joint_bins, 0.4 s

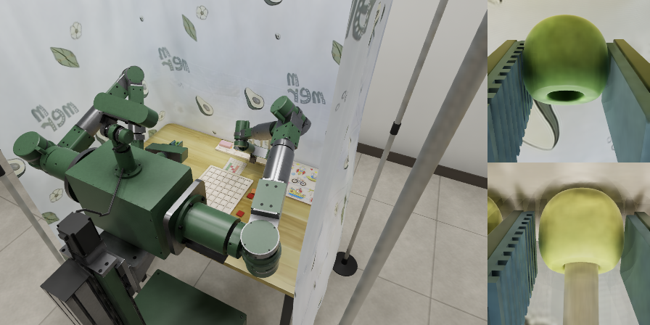R joints 10 101 -41 -69 62 51 -77, 658 -77 33, 71 1 -71, -1 100 0, 32. L joints -23 97 52 -140 -44 108 9, 453 229 124, 91 25 -34, -26 97 1, 26. Camera -395 -529 997, 66 34 -67, 46 -89 0

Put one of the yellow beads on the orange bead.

128 128 128 128 127 128 129 39 128 128 128 128 128 128 128 42
